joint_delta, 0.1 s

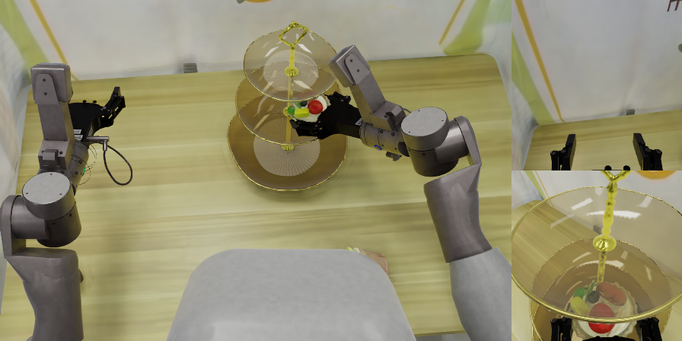R joints 26 23 -14 -91 6 45 39, 584 -119 149, 63 57 -52, 67 -75 -1, 67. L joints -11 10 0 -116 -11 52 -3, 577 241 242, 95 -12 -28, -12 -99 2, 70. Camera -79 27 1047, 52 -4 -85, -7 -100 0

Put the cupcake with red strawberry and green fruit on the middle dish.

R498503502494501503502503
